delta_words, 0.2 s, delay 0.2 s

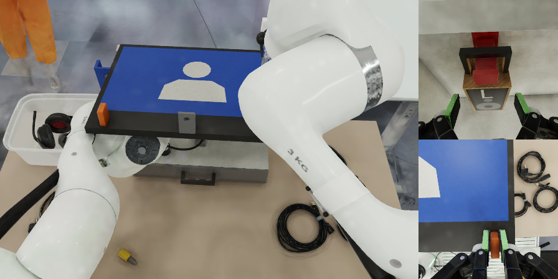R 121 545 435, 1 98 22, 100 0 -7, 14. L -119 819 724, 5 50 86, 100 1 -6, 79. Camera 1009, 0 82 58, 100 0 0

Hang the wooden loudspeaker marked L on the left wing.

R up 1 near 3 tipaway 0 close 14 L right 1 down 6 away 13 tipaway 0 close 1
